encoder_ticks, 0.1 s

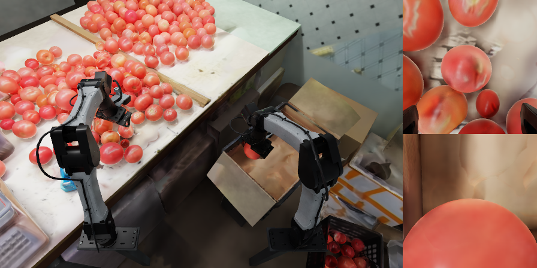R joints 23 110 84 -63 5 65, 340 -213 68, 5 -7 -100, -67 -74 1, 85. L joints 5 119 110 -71 5 26, 440 364 127, 17 -7 -98, -37 -93 0, 86. Camera -165 27 923, 57 -2 -82, 0 -100 2
2314,3305,3007,1335,2100,2788,85,2101,3405,3300,1236,2104,2338,86

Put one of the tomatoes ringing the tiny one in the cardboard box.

2288,3314,2917,1438,2098,2760,83,2102,3424,3231,1325,2116,2388,85
